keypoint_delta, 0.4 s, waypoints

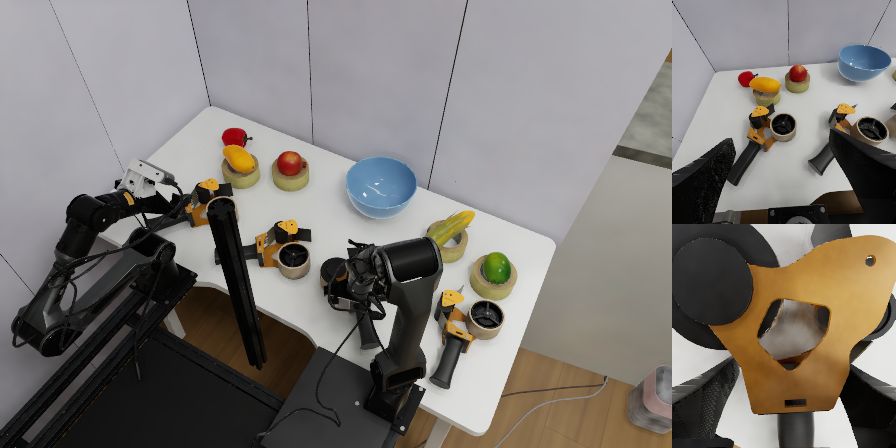R 57 1108 671, -3 97 24, 100 1 7, 96. L -376 881 816, 39 53 75, 88 2 -47, 100. Camera 1144, 0 77 63, 100 -1 0

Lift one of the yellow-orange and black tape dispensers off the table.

R503509497505500499496500496
